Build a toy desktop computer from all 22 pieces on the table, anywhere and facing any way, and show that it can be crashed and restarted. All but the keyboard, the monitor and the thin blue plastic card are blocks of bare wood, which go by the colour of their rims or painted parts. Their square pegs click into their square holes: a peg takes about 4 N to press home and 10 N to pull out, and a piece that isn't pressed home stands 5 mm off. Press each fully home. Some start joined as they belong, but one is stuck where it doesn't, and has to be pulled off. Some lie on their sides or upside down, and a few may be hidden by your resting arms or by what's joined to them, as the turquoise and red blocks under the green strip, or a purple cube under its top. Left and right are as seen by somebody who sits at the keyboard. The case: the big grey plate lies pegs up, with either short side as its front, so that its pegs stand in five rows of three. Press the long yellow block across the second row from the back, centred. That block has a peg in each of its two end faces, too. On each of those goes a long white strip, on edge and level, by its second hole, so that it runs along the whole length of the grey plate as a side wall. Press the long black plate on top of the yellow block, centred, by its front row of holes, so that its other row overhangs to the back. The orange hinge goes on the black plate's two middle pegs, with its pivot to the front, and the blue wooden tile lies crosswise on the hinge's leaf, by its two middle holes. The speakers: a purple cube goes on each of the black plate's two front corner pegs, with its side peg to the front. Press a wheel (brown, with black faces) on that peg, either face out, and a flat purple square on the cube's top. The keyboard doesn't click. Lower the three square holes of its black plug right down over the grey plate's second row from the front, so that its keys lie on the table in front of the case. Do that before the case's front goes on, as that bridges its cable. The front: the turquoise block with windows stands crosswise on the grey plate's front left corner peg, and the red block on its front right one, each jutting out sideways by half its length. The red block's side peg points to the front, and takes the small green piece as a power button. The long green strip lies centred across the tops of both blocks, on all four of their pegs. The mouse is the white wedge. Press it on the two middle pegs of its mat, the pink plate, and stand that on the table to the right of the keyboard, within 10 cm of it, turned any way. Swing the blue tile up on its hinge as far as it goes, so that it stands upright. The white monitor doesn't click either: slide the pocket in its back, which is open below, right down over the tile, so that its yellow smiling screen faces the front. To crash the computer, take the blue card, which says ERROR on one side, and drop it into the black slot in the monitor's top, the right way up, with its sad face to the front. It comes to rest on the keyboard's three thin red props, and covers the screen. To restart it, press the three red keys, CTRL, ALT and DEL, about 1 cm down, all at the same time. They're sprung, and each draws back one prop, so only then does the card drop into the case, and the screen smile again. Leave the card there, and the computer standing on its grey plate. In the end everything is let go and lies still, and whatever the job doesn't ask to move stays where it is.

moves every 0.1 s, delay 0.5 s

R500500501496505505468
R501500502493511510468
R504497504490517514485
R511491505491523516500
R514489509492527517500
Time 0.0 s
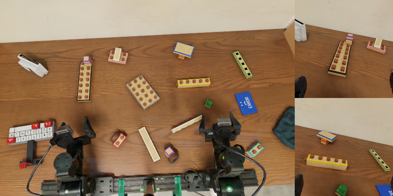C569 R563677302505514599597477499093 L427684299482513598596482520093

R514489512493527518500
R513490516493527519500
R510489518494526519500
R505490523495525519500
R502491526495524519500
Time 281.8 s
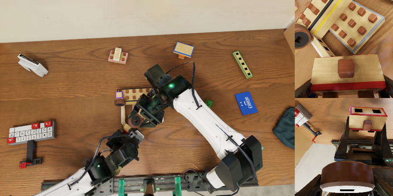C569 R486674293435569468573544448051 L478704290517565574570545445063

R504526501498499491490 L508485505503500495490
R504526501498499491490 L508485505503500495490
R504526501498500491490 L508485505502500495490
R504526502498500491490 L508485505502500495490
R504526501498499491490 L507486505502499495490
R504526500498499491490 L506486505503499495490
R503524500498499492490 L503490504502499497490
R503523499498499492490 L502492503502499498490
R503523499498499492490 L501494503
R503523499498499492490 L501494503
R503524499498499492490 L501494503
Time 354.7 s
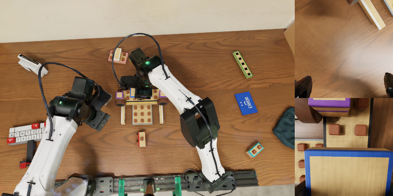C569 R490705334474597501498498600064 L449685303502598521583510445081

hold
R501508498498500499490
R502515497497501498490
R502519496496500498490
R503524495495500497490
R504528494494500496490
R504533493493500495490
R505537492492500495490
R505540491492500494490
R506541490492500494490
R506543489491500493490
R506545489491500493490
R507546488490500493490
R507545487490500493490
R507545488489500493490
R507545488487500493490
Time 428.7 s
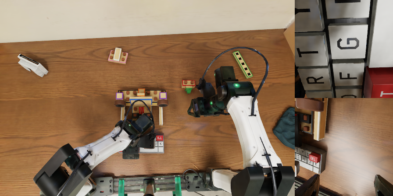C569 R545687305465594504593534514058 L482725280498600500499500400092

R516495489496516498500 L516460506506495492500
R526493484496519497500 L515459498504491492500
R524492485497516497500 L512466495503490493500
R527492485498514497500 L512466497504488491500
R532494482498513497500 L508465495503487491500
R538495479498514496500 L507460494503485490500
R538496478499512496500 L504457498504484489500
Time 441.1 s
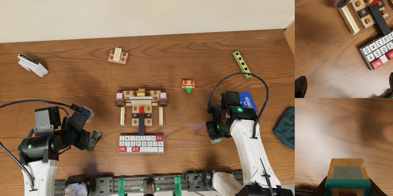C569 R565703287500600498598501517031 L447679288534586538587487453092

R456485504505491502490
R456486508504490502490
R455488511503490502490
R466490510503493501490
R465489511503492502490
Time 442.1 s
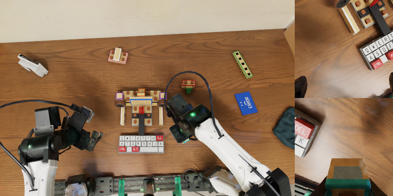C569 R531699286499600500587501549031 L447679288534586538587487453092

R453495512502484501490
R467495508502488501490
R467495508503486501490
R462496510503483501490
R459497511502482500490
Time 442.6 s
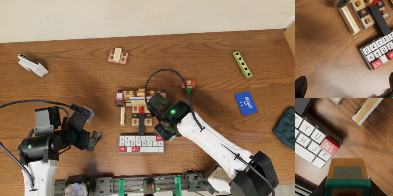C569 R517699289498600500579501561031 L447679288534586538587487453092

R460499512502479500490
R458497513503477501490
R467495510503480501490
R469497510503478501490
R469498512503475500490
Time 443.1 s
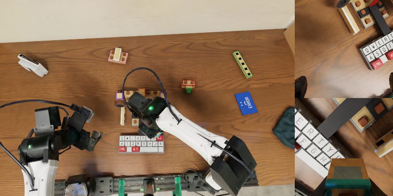C569 R502700292499600499567501574031 L447679288534586538587487453092

R469502514504472500490
R472505513503470500490
R479506514503469500490
R483506515503469501490
R488502510503476501490
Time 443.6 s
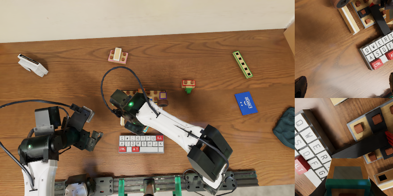C569 R489703296498600500548501588031 L447679288534586538587487453092

R491503508503483501490
R492503507503489502490
R493504506503492501490
R496506503502494500490
R497507502502495500490
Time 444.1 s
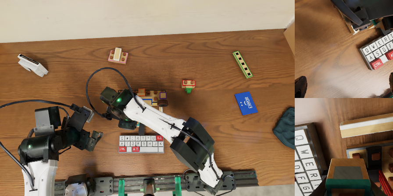C569 R481708301499600500517500599031 L447679288534586538587487453092

R499509501501495499490
R500510500500495499490
R500509500500495499490
R500506499500496499490
R501503499
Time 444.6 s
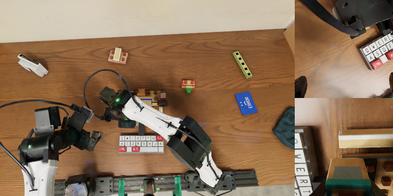C569 R479710303497600502505498600031 L447679288534586538587487453092

hold
hold
hold
hold
R501501503502500498490
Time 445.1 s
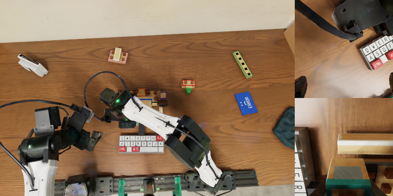C569 R478713303497600502502498600031 L447679288534586538587487453092

R502501506504501497490
R502501506504501497490
R501502504503501498490
R500503502
R500505500500501498490
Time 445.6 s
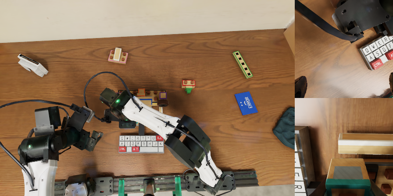C569 R479713303497600502501498600031 L447679288534586538587487453092

R502507499
R501505499
hold
hold
hold
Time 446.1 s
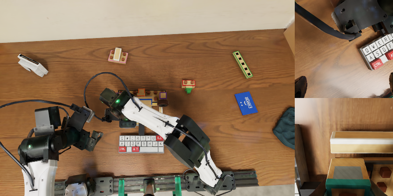C569 R479714305499600505501495600031 L447679288534586538587487453092

R500503498499501499490
R499505497
R499506497
R499505498499502499490
R498506498
R497507499498501500490
R500500500500500500490
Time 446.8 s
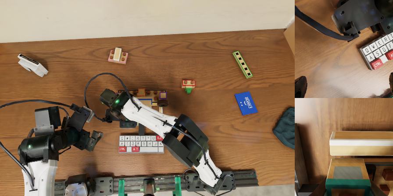C569 R480716305501600505501495600031 L447679288534586538587487453092

hold
R500499500
hold
R495494500501501503490
R491488501501501506490
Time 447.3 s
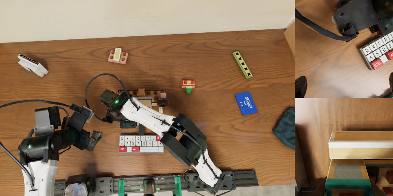C569 R480717304502600504502496600031 L447679288534586538587487453092

R492488501501501506490
R493489502501501505490
R493491501501501504490
R494493501501500503490
R494493501501500503490
R494492501501501504490
R494492501501501504490
R494492501501501504490
R494493501501501503490
R494493501501501503490
R495493501501500503490
R495493501501500503490
R495493501501500503490
R495493501501500503490
R495493501501500503490
R495493501501500503490
R495493501501500503490
R497493500
R499493500
R499494500
R500494500
R500494500
R500494500
R500494500
R500494500
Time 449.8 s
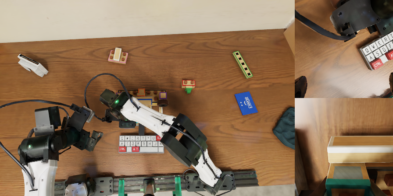C569 R479717305500600504502496600031 L447679288534586538587487453092

R500494500
R500496500
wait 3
R499499500
R498499500500500501490
R498502501
R499505499499500499490
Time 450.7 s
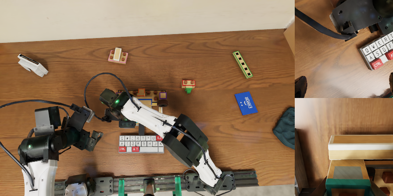C569 R479716305499600505503495600031 L447679288534586538587487453092

R500506499
R500508499
R500511498498500498490
R501512498498500498490
R501514498497500497490
R502517497497500497490
R501517497497500497490
R502520497496500496490
R503523496496500495490
R503523496496500495490
R503525496495500495490
R504526496495500495490
R503524496496500495490
R504524496496500495490
R504525496496500495490
R504525496496500495490
R505527495495500494490
R505527495495499494490
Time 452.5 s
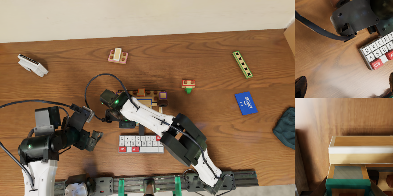C569 R479718304501600503503497600031 L447679288534586538587487453092

R500500500500500500490
hold
hold
hold
R499499501500499501490
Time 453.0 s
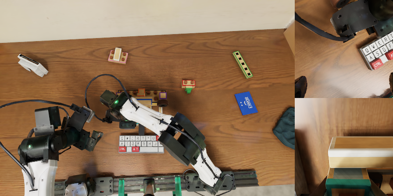C569 R479720304502600502503498600031 L447679288534586538587487453092

R497496502501499502490
R497496502
R498497502
R498499501
R499500501
hold
R500503500
R500506500499499499490
R502509499
R502511498498499498490
R502511498498499497490
R503514498498499497490
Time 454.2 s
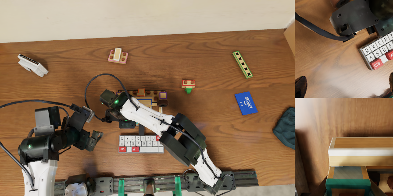C569 R479719305500600503503497600031 L447679288534586538587487453092

R503517497497499496490
R503517497497499496490
R504520497497499496490
R505523496496499495490
R505523496496499495490
R505526496496499494490
R506527495495499494490
R505525496496499495490
R506526495495499494490
R507528494495499494490
R507527495495499494490
R508528494495499493490
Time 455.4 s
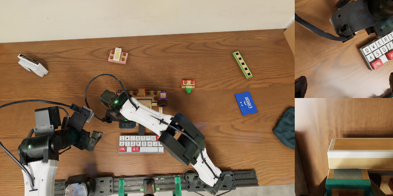C569 R479720304501600502503497600031 L447679288534586538587487453092

R508531493494499493490
R500500500500500500490
R500500500
hold
R501503499
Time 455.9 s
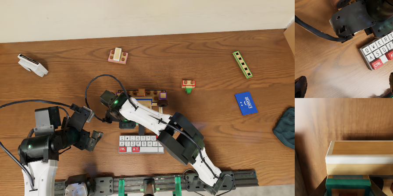C569 R479721304502600502503498600031 L447679288534586538587487453092

R501503499
R502509497498499495490
R503514495496499490490
R503519495495499490490
R505529493495499491490
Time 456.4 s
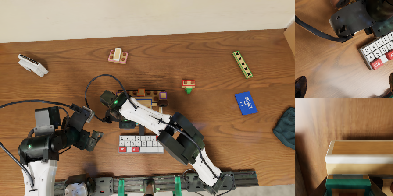C569 R479721305502600502503498600031 L447679288534586538587487453092

R507533492495499492490
R509536490494499492490
R509536490493499492490
R511539488492499491490
R512542487492499491490
R512545485491499490490
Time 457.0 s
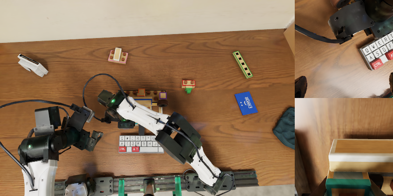C569 R479720304505600501502499600031 L447679288534586538587487453092

R514547484490500490490
R515549483490500489490
R516552482489500489490
R516553481489500488490
R516553481489500488490
R516553481489499488490
R516553481489499489490
R516553481489499489490
R516553481489499489490
R516553481489499489490
R516553481489499489490
R516553481489499489490
R515550482489499489490
R515547483490499490490
R514545484491499490490
R513542485491499491490
R500500500500500500490
hold
R500501499
hold
R501501501
R501501502501499499490
R501501502
R502501502
R501501502
R501501502
R502504502
R503507501500499498490
R503507501
R503510500500499497490
R504513500499499496490
R504513500499499496490
R504515499498499496490
R505518498498499495490
R505519498498499495490
R506521498497499495490
R506524497497499494490
R506524497497499494490
R507527497496499493490
R508530496496499493490
R500500500500500500490
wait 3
R501496502502500500490
R501491504503499500490
R501491503503499500490
R501493503
R501498501
R501502500500499499490
R502502500
R501502500
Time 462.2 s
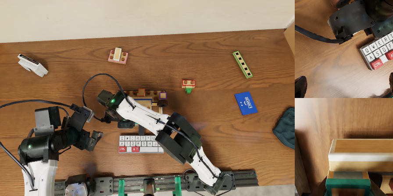C569 R479719304505600501503499600031 L447679288534586538587487453092

R501502500
R502502500
R502502500
R502502500
R502502500
R502502500
R501502500
R501502500
R501502500
R501502500
R501502500
R501502500
R501502500
R501502500
R501502500
R501502500
hold
R501502500
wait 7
R501504500
R501507499499500498490
R502507499
R502510499
R502513499498500497490
R503513498498500497490
R503515497497500497490
R503515497497500497490
R503514497497500497490
R503516497497500497490
R500500500500500500490
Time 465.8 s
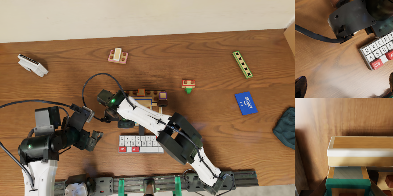C569 R479719305506600502502497600031 L447679288534586538587487453092

hold
hold
hold
R498498500500500501490
R496496500500500503490
R496495501
R497495500
R497495501
R497495501
R497495501
R498498500
R499501500500500501490
R500504499499500500490
R500507498498500499490
R500507498
R501510498
R501512497498501498490
R502513497497501498490
R502515497497501497490
R503518496497500497490
R503518496497501497490
R504521496496501496490
R504524495495501495490
R500500500500500500490
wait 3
R499499499
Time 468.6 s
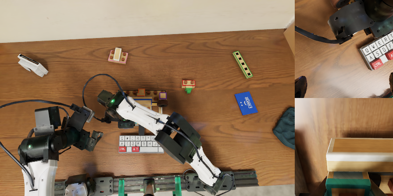C569 R479720305507600502502498600031 L447679288534586538587487453092

R497496499500501502490
R497494499
R497494500
R497494500
R497494500
R497494500
R498497499
R498500499499500501490
R499503498
R500506498498500500490
R500507497
R502510497498501498490
R503513496497501497490
R503513496497501498490
R503516496497500497490
R504519495496500496490
R504519495496500496490
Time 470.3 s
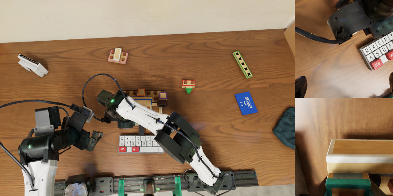C569 R479720305506600502502498600031 L447679288534586538587487453092

R504521495496500496490
R505523495496500495490
R505522495496501495490
R506523494496501495490
R507524494495500494490
R507525494495500494490
R507527493495500494490
R500500500500500500490
R500500500
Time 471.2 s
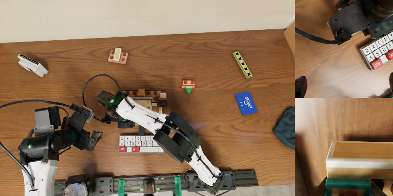C569 R479721304507600501502499600031 L447679288534586538587487453092

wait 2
R502507498499500498490
R504514495497500497490
R505518493496500496490
R507522491495500495490
R508526489494501494490
R510530488493500493490
R510530488493500493490
R511533486492500493490
R511535485492500492490
R513537484491500492490
R514540483490500491490
R515542481489500491490
R515544480489500491490
R516544480489500490490
R516544480489500490490
R516544480489500491490
R516544480489500491490
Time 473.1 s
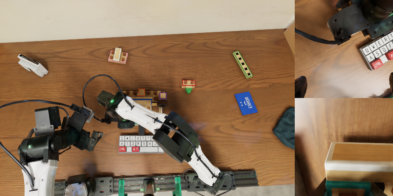C569 R479722304507600500502499600031 L447679288534586538587487453092

R516544480489500491490
R516544480489500491490
R516544480489500491490
R516543480489500491490
R516544480489500491490
R511531486492500493490
R507519492495500496490
R502507497498500499490
R498495503502500501490
R498496503501500501515
R498497503501500501515
R498496503501500501513
R498497503
R498497503
R498497503
R497481503502500502500 L500500500499499500500
R496467504502500503500 L499500500498498499500
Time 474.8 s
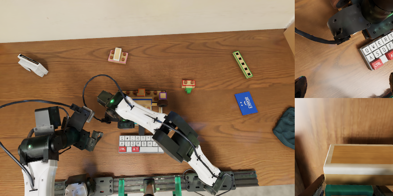C569 R479722304507600500502499600045 L447679288534586538587487453092

R495463504503500504500 L499500500498498499500
R503461498504500505500 L499499500497497499500
R514463490502500503500 L498499500497497499500
R517472487 L498498501497497499500
R524481484 L497496502498497499500
R531489480499501499500 L496495502498497499500
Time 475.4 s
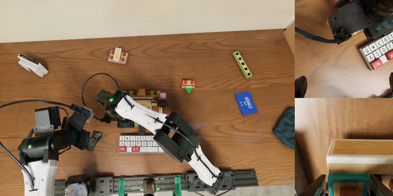C569 R478718305507600501502499600045 L447679289534586538588486454092

R537488477 L495494503499497499500
R526489484 L496495503
R527486491501500502500 L496494503500497499500
R533486495 L496494503499497499500
R540483495 L495494503499497499500
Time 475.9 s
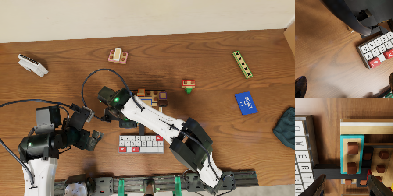C569 R483705301503600504502496600045 L447680288534587535589483457092

R529486496 L496495503
R530488500499499500540 L495495503499497499500
R534490505499499499540 L495494503499497498500
R541487508498499498525 L494494503499497498500
R531489505499499499508 L496494503
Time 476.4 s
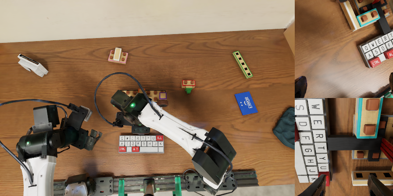C569 R495698296502600505503495600045 L446680288533588534590482460092

R528490510 L496494503500499499500
R530491514 L495495503499499499500
R535488520 L494495504499498499500
R524488517 L495495504
R522488520502496501500 L496494503
